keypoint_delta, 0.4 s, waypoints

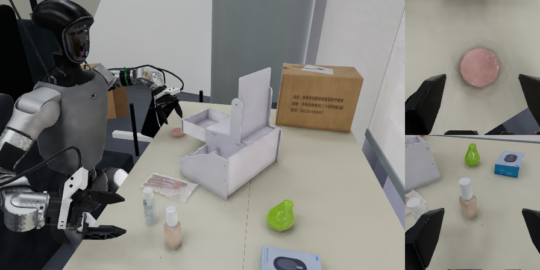R -162 423 446, 91 31 26, 25 7 -97, 80. L -112 505 1061, 47 78 -41, -65 -1 -76, 74. Camera 566, 0 48 88, 100 0 0

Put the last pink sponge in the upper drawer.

L511542488500500496504501504
